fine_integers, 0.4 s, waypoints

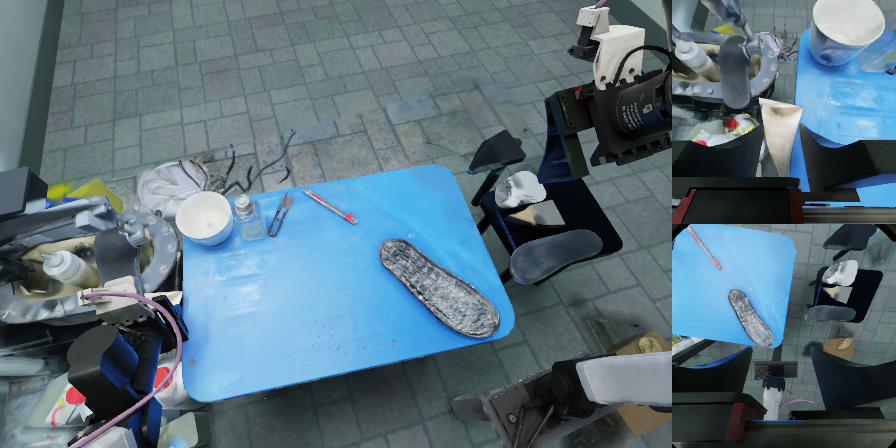R 277 -358 478, 46 2 -89, -2 -100 -3, 87. L 381 289 214, 89 -8 -46, -8 -100 2, 52. Camera 115 47 860, 44 -17 -88, -36 -93 0
27707,-35754,47825,-30318,359,-7374,8700,38127,28898,21436,26297,-810,16035,5228

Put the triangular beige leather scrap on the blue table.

27709,-35752,47831,-30316,360,-7379,8700,32040,21160,23345,24189,-5091,15600,1104
